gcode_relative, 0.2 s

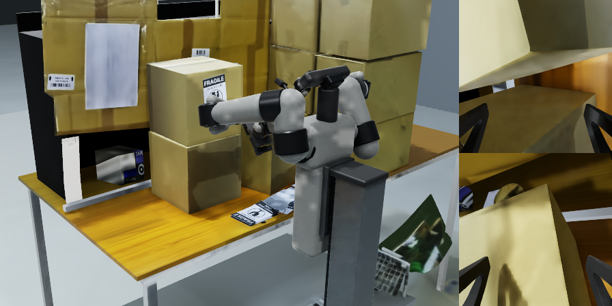R 611 -388 264, 72 34 -61, 10 -91 -40, 89. L 449 -144 216, 63 -31 -71, -72 11 -69, 90. Camera -981 1166 885, 72 -60 -34, -64 -77 0

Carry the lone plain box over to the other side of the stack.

T1 G91 G1 X-4.6 Y8.6 Z-11.4 A0.6 B2.0 C0.9 S89.0
T2 G91 G1 X5.1 Y-8.0 Z-9.0 A-0.3 B0.7 C-0.3 S89.3
